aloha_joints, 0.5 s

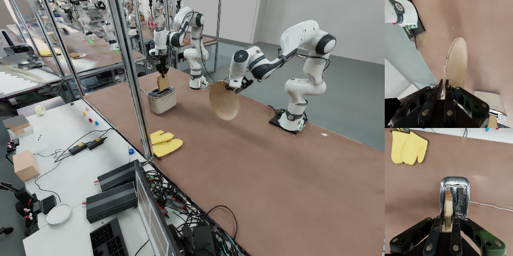R joints 29 -4 -14 -116 -4 114 8, 531 -396 322, 2 -5 -100, 17 -98 5, 21. L joints 34 4 -60 -107 -29 91 -98, 390 201 367, -49 -38 -78, 87 -29 -41, 7. Camera 1385 832 925, -55 -56 -61, -71 70 0
[0.586, 0.063, -1.046, -1.875, -0.503, 1.590, -1.711, 0.09, 0.503, -0.063, -0.251, -2.024, -0.071, 1.993, 0.145, 0.24]

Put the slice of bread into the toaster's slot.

[0.586, 0.063, -1.046, -1.875, -0.503, 1.590, -1.711, 0.00, 0.504, -0.049, -0.249, -2.016, -0.108, 1.995, 0.160, 0.24]
